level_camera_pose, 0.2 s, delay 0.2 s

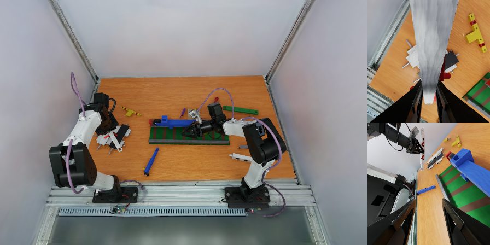R 7 829 449, -95 30 -10, 15 72 68, 50. L -373 824 461, -19 96 21, 81 3 58, 20. Camera 944, 0 85 52, 100 0 0
R502707362405530490515572568050 L407706365481596521581503558020

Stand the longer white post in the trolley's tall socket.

R501707361405531490516571568050 L412694379471584546588504547008
